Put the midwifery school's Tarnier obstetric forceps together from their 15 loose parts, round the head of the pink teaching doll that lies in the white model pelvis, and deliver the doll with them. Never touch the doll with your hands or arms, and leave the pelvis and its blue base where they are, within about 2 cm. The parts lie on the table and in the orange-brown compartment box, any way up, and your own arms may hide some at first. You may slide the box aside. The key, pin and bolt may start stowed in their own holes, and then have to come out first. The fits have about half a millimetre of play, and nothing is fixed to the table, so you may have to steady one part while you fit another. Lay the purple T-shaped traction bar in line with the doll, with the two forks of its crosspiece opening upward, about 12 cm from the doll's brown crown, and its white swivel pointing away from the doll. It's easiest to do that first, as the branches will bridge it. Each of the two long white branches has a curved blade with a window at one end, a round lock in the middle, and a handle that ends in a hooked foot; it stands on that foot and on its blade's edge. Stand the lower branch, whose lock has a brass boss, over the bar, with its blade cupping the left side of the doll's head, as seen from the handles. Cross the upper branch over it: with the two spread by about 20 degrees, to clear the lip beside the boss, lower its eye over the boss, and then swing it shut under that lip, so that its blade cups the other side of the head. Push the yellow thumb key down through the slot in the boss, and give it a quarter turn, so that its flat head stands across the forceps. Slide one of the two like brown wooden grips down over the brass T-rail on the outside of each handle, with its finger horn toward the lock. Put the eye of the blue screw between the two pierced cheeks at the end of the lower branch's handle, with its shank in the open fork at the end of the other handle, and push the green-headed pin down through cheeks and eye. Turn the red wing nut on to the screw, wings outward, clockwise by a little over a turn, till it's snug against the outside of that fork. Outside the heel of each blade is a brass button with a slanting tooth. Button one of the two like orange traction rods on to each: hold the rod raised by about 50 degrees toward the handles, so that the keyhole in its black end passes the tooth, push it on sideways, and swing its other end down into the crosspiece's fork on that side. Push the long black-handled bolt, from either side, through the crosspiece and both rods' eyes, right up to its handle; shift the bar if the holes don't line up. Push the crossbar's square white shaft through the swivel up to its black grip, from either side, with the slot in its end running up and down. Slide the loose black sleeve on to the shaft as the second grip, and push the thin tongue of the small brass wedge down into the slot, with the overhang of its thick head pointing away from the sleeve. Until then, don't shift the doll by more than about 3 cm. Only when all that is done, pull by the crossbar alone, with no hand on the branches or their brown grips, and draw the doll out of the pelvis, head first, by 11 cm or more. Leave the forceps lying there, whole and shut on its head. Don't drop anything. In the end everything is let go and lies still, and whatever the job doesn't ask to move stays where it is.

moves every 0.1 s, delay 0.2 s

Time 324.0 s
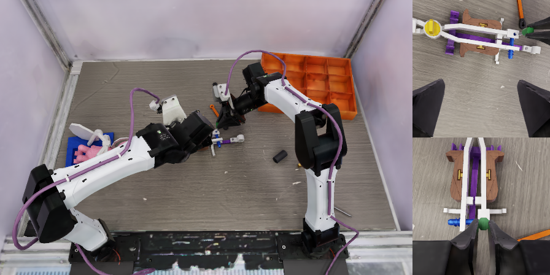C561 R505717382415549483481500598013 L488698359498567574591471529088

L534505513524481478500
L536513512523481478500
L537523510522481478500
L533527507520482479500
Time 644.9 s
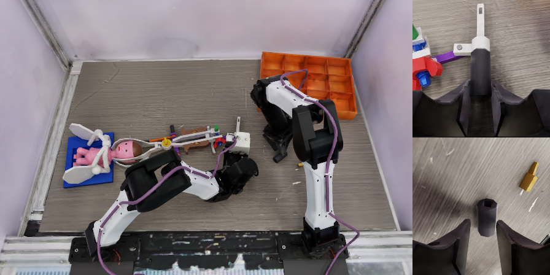C561 R562736369547586480555454430033 L525736373513526596599501487024

R507507499499498496500
R506505500499498496500
R506504501499498496500
R506503500499498496500
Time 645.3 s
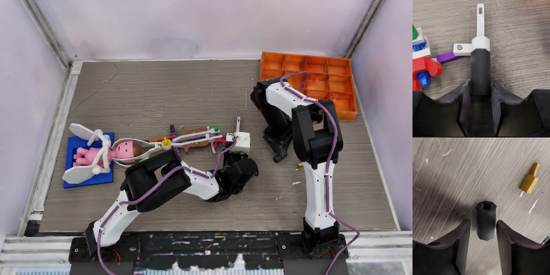C561 R563737368547586480555453430033 L525736373513526596599501487024

R506503500499498496500
R506503500499498496500
R504503499498499497500
R503504498
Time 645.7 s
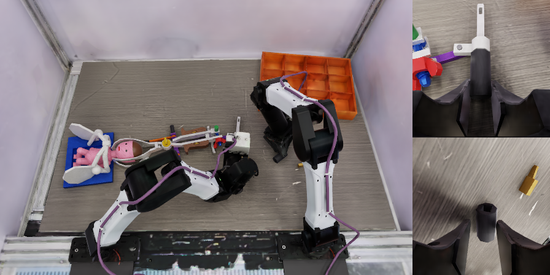C561 R564737368549585481554453431033 L525736373513526596599501487024

R501504498
hold
hold
hold
